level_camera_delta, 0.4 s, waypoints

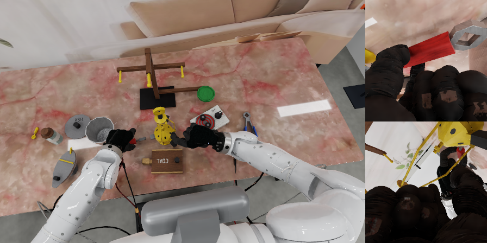R -20 768 282, -80 60 8, 59 80 -11, 34, tips 7 -122 201, 6 -171 199, 8 -122 130, 21 -121 123, 31 -118 111. L -213 861 295, 47 87 14, -32 2 95, 17, tips -2 126 187, -6 161 189, -1 122 125, 9 123 120, 18 125 100. Camera 914, 0 91 41, 100 0 0

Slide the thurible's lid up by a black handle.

R504528490546483485503t500500500i500500500l500500500 L500500500500500500483t500500500r500500500
